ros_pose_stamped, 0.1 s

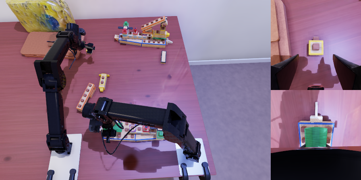R 97 78 77, 0 0 -100, 100 0 0, 43. L 592 298 62, 49 -10 -87, -21 -98 0, 62. Camera -110 -43 851, 47 2 -88, 4 -100 0
right_pose: {position: {x: 0.0966, y: 0.0783, z: 0.0772}, orientation: {x: 0.707, y: 0.707, z: -0.001, w: 0.000}}
right_gripper: {position: 0.0435}
left_pose: {position: {x: 0.5919, y: 0.2977, z: 0.0617}, orientation: {x: 0.961, y: -0.103, z: 0.256, w: 0.027}}
left_gripper: {position: 0.0616}

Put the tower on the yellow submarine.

right_pose: {position: {x: 0.0978, y: 0.0789, z: 0.0758}, orientation: {x: 0.708, y: 0.706, z: -0.001, w: 0.001}}
right_gripper: {position: 0.0000}
left_pose: {position: {x: 0.6026, y: 0.2955, z: 0.0468}, orientation: {x: 0.960, y: -0.103, z: 0.258, w: 0.027}}
left_gripper: {position: 0.0619}
